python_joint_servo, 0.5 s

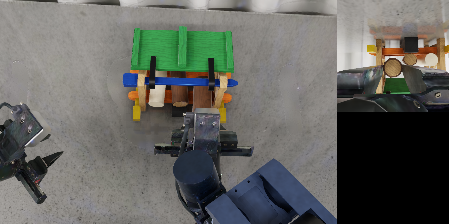R joints 36 138 48 63 32 17, 435 -56 67, 92 -1 -39, 1 100 1, 36. L joints 10 104 42 -1 37 52, 358 208 125, 47 -54 -70, 77 64 1, 36. Camera 163 2 834, 35 1 -94, 2 -100 0
right.servo_j([0.620, 2.410, 0.842, 1.102, 0.557, 0.295])
right.gripper.move(0.036)
left.servo_j([0.179, 1.822, 0.728, -0.013, 0.645, 0.901])
left.gripper.move(0.036)

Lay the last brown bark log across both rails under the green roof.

right.servo_j([0.589, 2.491, 0.926, 1.165, 0.524, 0.238])
right.gripper.move(0.000)
left.gripper.move(0.034)
